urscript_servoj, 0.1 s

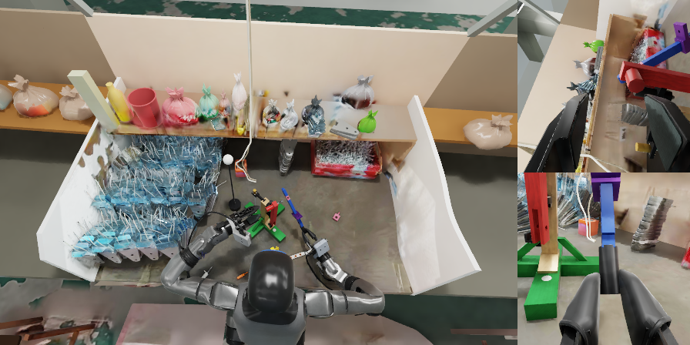R joints -22 -77 61 -13 42 -45 -15, 281 -128 100, 80 60 7, 58 -80 15, 15. L joints -25 77 2 -37 -9 -6 -20, 268 62 275, 56 -83 2, -13 -12 -98, 45. Camera -134 31 1120, 56 4 -83, 7 -100 1
servoj([-0.3858, -1.3507, 1.0569, -0.2264, 0.7351, -0.7895, -0.2598]) # right
rq_move(209) # right
servoj([-0.4331, 1.3478, 0.0339, -0.6465, -0.1635, -0.1000, -0.3543]) # left
rq_move(114) # left

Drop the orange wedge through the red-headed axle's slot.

servoj([-0.2679, -1.3600, 1.0834, -0.2612, 0.7492, -0.9379, -0.2659]) # right
rq_move(255) # right
servoj([-0.3802, 1.3465, 0.0071, -0.6467, 0.0315, -0.1571, -0.3008]) # left
rq_move(111) # left
